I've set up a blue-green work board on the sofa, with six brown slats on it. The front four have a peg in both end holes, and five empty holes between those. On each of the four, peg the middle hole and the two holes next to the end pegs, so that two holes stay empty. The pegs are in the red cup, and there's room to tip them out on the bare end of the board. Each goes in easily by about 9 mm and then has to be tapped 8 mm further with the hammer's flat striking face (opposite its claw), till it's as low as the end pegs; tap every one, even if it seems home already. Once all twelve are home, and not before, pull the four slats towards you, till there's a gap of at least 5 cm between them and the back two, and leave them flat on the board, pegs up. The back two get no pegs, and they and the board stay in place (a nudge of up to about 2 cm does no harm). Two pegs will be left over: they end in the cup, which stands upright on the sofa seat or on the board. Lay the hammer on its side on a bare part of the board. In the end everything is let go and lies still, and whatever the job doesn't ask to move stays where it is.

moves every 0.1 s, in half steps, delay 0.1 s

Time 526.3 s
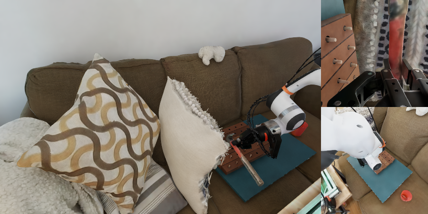C537 R600681419408529472473404491024e699552409

R496522503
R496528501
R498534500
R498532500
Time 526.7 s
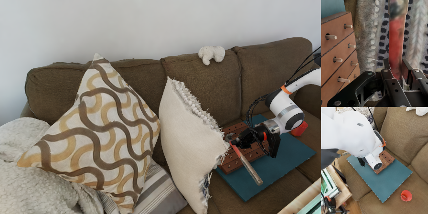C537 R600682419409529472472404492024e698553410

R498528500
R498524498
R498520498
R500518498
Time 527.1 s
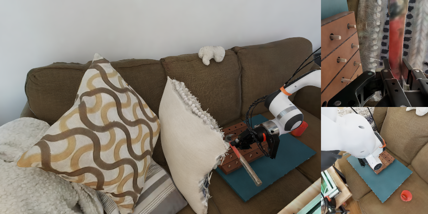C537 R599683419409530471472404492024e697554410

R500514498
R502508498
R502504498
hold
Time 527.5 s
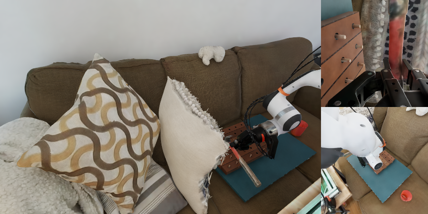C537 R599685419410531470470405490024e696555410

hold
hold
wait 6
R513524504
R523552506
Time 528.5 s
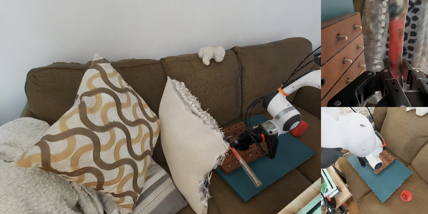C537 R600686419410532470470405490024e696557410

R534578508
R526572507
R515514505
R511462504
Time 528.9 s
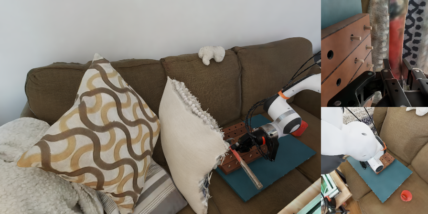C537 R602689419409528470473404491024e697559410

R494460499503502495490
R475458495
R476466492
R484478493
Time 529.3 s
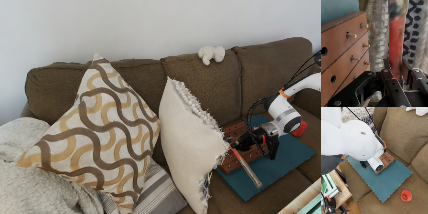C537 R600686419409530470472405490024e697558410

R506514497
R521544502
R529570505
R521568506
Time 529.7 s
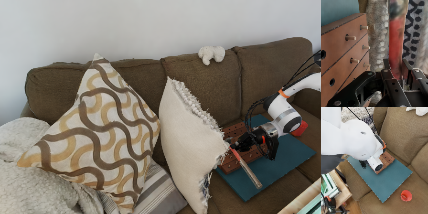C537 R602689419409529470472404491024e697559410

R507508503
R502462502
R487460498503500493490
R471456495503500493490
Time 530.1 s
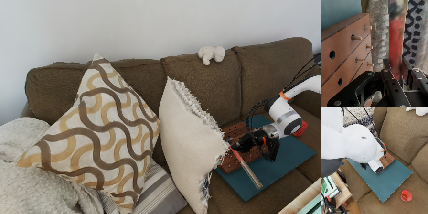C537 R602688420409529470472404491024e698559410

R475466495
R486480492
R507516495
R522546500
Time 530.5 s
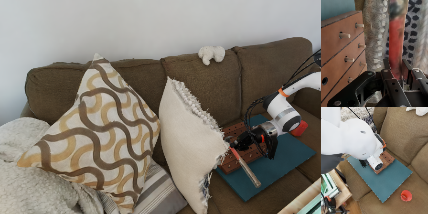C537 R600687419410530470471405490024e697558410

R531570502
R523570506
R509508502
R504462501
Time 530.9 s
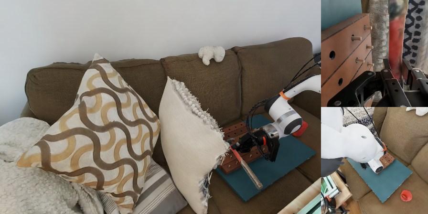C537 R602689420409528470473404492024e698559410

R489450498503500495490
R475436495
R463444511e474442505
R464458525e469458508
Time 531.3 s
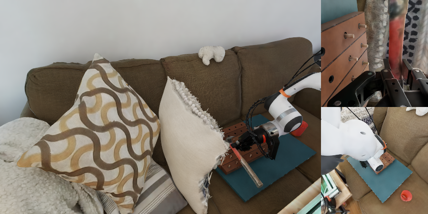C537 R600685420409529470473404490024e697557410

R474474525
R475484529
R476488533
R474490535
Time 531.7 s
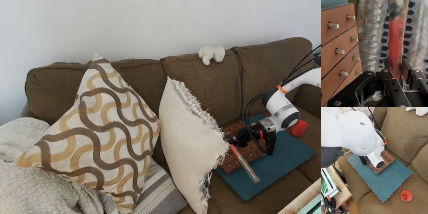C537 R597683424409530470472405490024e695555411

R476490535
R478490526
R483496517
R486502513
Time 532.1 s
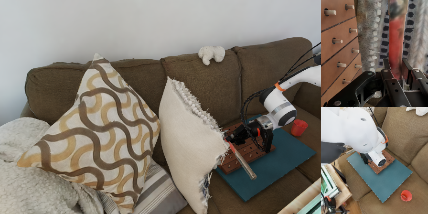C537 R595682426410531470471405490024e693555411

R488506510
R489512508
R489518508
R489516506
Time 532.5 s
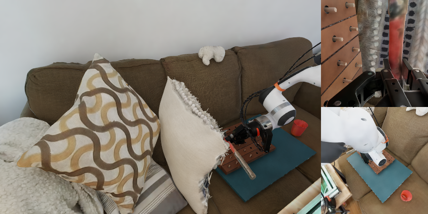C537 R595684427410531470471405490024e693556411

R489512506
R491508506
R491504506
R493504505
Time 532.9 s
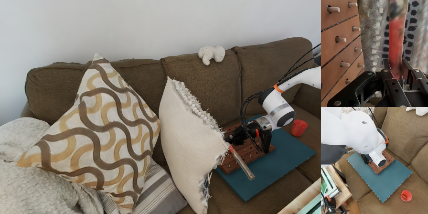C537 R595685427410531470471405491024e692557412

R493502505
R494500503
hold
hold
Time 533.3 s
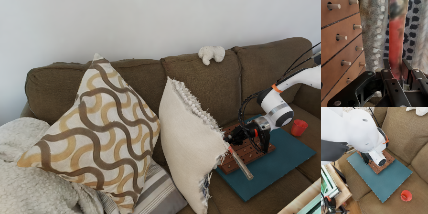C537 R593685428410531471470405491024e691557412

R502496500
R504496499
R502496500
hold
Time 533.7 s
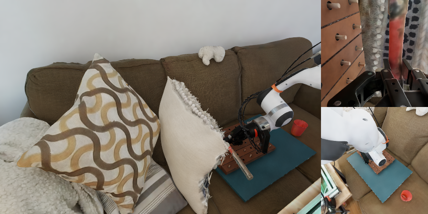C537 R594685428409531471471405491024e690557412

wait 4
R513524502
R523552504
R534580506
R527580503
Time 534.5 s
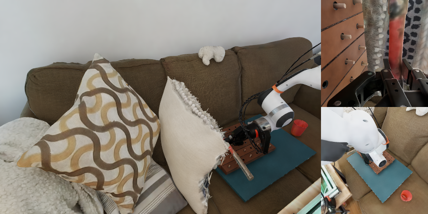C537 R596688428408528471473404491024e691559412

R514524499
R507474497501498492490
R491468494502498489490
R473468489500498490490
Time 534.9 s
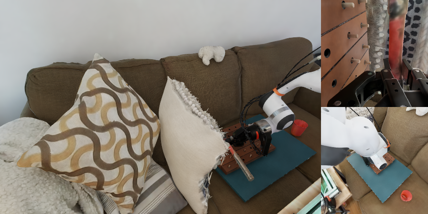C537 R597687429408527472474404490024e691560412

R475478486498498490490
R487494486499500492490
R508532490496500491490
R524562496496500491490
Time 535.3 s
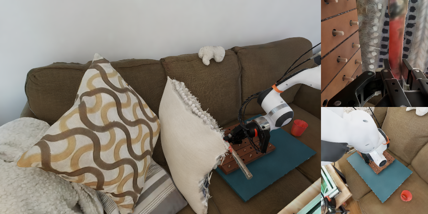C537 R594685428409528471474404489024e691559412

R532588498497500493490
R524586500499500494490
R507520497
R501464494499498492490
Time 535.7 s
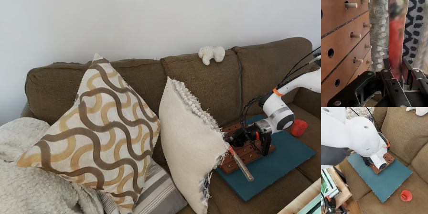C537 R597689429408527472474404491024e691561412

R486460490501496492490
R471458487499496492490
R477476486499498492490
R489494486496500491490
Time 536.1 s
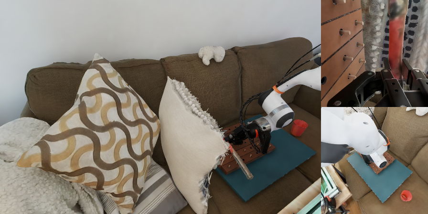C537 R594684429408527471475404489024e691559412

R510532490496500491490e490508502
R526562495496500491490
R535586500497500493490
R525582502497500494490
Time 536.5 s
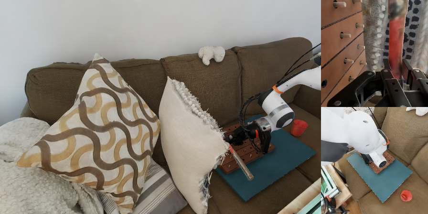C537 R597689429409529472472404490024e691559412

R508516499
R497462496499498494490
R482450493501498492490
R469440487501498492490
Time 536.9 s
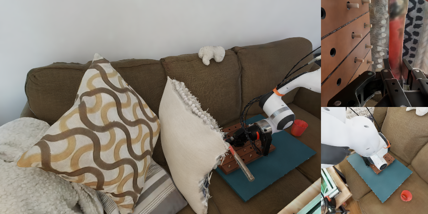C537 R597687429408527471474404490024e690560412

R502452500499500492490
R539470513498500490490
R575488529496500491490
R567494522497500493490
